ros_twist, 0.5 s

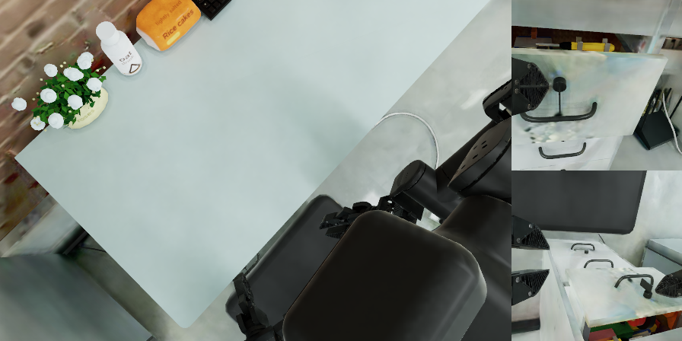R 79 -131 -109, 33 51 -79, 92 1 39, 25. L 154 132 -135, 72 -35 -59, -63 0 -77, 0. Camera 199 22 998, 11 -12 -99, -73 -69 0

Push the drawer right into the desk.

right_twist: {linear: {x: 0.000, y: 0.000, z: 0.000}, angular: {x: 0.00, y: 0.00, z: 0.00}}
right_gripper: {position: 0.026}
left_twist: {linear: {x: 0.030, y: 0.001, z: 0.001}, angular: {x: 0.00, y: 0.00, z: 0.00}}
left_gripper: {position: 0.000}
